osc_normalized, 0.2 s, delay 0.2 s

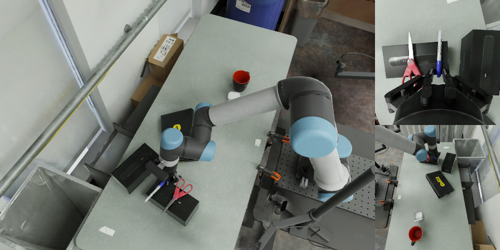R 591 296 98, 6 17 -98, 94 -33 0, 26. Camera 355 701 1291, 17 -49 -86, -94 -34 0

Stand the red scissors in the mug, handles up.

[-0.208, -0.044, 0.050, 0.196, -0.062, 0.040, -0.55]
